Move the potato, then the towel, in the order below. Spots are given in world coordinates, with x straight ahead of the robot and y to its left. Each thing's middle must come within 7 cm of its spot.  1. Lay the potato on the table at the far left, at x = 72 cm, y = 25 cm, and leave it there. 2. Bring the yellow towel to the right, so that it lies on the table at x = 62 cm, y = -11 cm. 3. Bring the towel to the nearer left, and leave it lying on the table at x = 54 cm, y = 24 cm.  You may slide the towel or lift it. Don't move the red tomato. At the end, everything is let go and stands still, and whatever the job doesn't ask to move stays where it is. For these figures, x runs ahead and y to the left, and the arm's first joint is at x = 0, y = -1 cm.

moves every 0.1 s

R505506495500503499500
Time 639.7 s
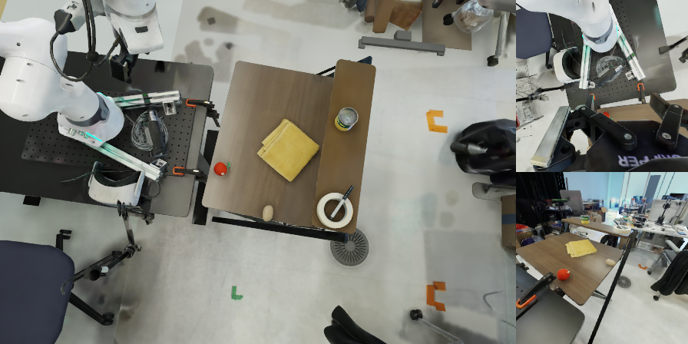C577 R425664351467594496533515593088e329590358

R511512490499506499500
R519521482499510498500
R525528476498514497500
R527530473498515498500
R528531471497516498500
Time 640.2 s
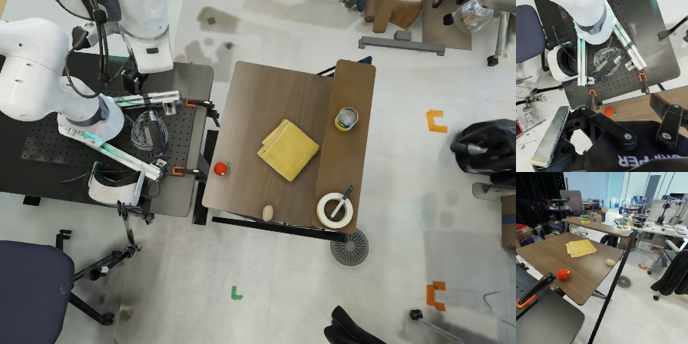C577 R432672345470595499545515588088e334588358

R528531470497516498500
R529532469496516497500
R521523476497512498500
R521523476497513498500
R523524475497514498500
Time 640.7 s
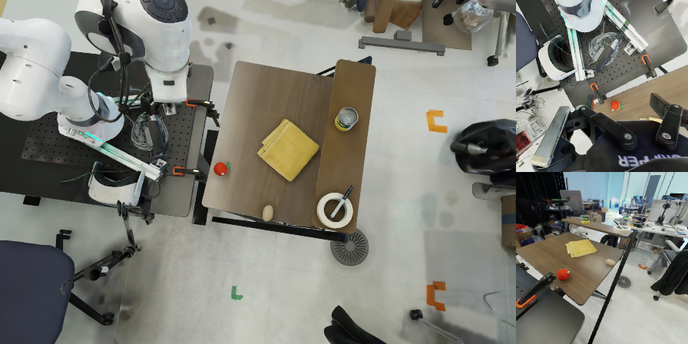C577 R441682337473596502559515579088e345584357

R527528471496515497500
R521522476497512498500
R522524475497512498500
R524524474497513498500
R528527471496515498500
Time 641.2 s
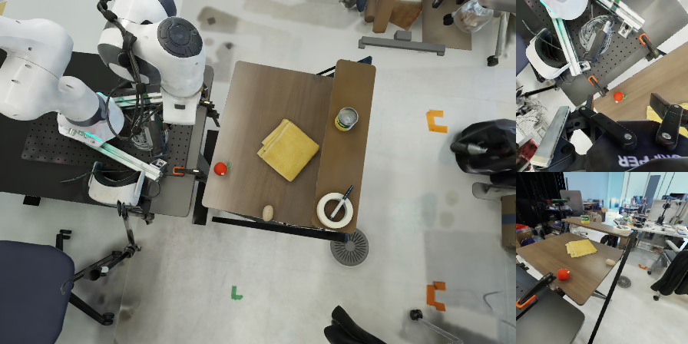C577 R448691330477597504570514570088e354583355

R523520476497512499500
R525521475497513499500
R528522473497514498500
R531526469497515497500
R525520474497512498500
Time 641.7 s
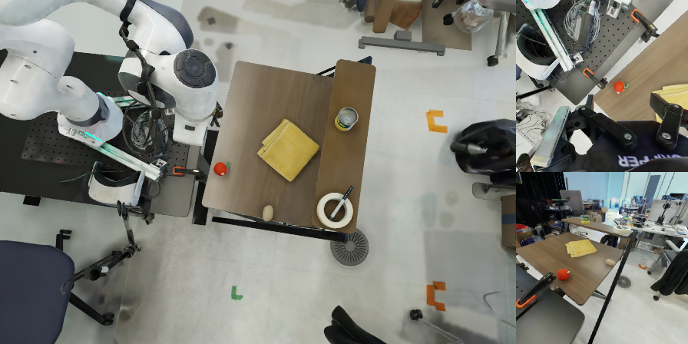C577 R456701322481598505582513556088e366582351

R526522473497512499500
R528523473497513499500
R532526470497515498500
R525521474497512499500
R526523473497512499500
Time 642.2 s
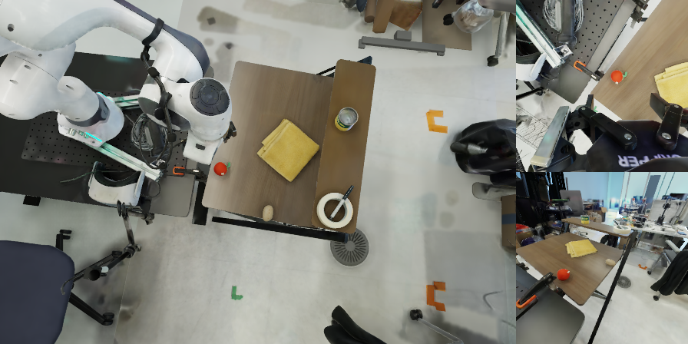C577 R464710315484599506589512543088e377584346

R528524472497513498500
R532527469496515498500
R525521474497512498500
R526523473497512499500
R528525472497513498500
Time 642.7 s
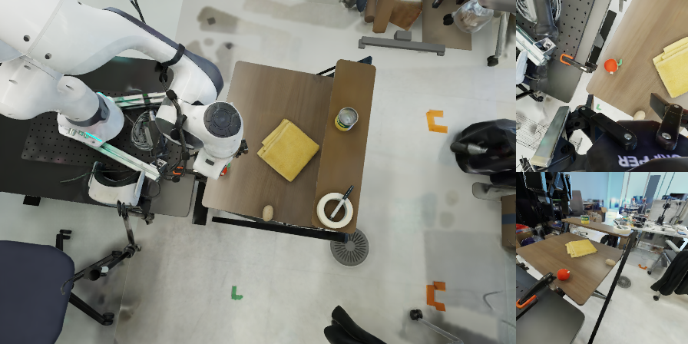C577 R472719307488599506595510529088e388587340

R532528469497515498500
R526522474497512498500
R527524473498512498500
R529525472497513498500
R532528470497515497500
